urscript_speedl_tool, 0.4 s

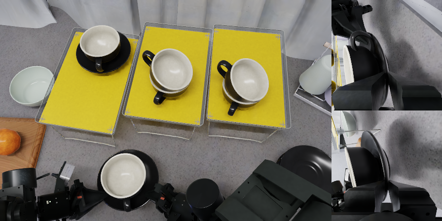R -51 661 92, -80 51 31, 41 85 -33, 5. L -162 663 90, 81 52 27, -43 84 -31, 5. Camera 752, -2 90 43, 100 2 0

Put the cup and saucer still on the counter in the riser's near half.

speedl(in_tool([0.026, -0.213, -0.032, 0.00, -0.01, -0.01]), a=5) # right
rq_move(255) # right
speedl(in_tool([-0.064, -0.169, -0.117, -0.01, -0.02, 0.00]), a=5) # left
rq_move(255) # left
